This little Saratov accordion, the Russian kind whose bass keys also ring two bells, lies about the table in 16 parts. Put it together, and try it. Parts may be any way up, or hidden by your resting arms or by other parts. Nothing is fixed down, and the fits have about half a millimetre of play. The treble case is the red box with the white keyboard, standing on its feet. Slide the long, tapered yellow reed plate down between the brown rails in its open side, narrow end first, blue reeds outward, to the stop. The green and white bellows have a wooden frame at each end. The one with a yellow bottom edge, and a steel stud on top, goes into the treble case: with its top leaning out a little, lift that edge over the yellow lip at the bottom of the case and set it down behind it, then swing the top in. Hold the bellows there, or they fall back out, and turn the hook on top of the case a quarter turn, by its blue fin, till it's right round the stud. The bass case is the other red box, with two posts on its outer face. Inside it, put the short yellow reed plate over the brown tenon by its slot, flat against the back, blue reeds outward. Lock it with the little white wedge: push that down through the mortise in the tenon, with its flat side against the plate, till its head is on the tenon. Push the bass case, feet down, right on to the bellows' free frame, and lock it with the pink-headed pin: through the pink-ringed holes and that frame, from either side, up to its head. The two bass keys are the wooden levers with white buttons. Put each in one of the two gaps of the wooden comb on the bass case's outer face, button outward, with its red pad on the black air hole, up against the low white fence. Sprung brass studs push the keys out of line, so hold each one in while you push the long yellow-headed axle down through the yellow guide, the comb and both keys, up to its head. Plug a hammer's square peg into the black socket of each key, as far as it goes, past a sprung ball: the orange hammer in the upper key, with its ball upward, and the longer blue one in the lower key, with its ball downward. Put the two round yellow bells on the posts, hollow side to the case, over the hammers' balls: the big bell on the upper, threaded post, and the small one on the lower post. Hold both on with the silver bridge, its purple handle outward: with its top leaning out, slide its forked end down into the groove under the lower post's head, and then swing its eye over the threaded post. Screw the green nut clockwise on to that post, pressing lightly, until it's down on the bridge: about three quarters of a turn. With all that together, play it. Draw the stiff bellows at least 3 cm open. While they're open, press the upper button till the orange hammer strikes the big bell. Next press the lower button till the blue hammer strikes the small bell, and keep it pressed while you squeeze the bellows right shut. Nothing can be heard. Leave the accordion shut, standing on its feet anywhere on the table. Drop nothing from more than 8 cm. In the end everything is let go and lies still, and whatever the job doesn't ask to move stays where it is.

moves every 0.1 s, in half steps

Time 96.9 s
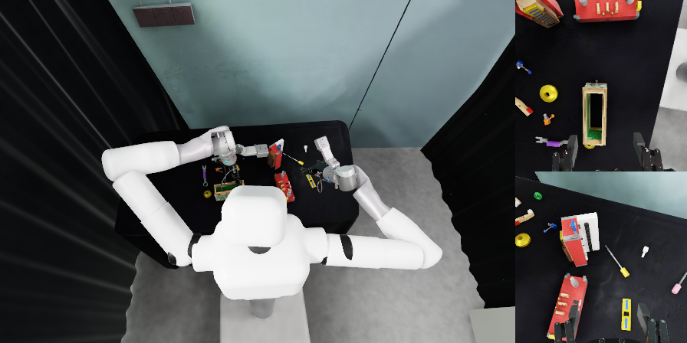C561 R558765404469572562589500546072e627719300 L477761389511599507524504403072e408666345

L503576518493504510500e555504543
L503550510494502508500e548490527
L501548514496502508500
L503560520496504508500
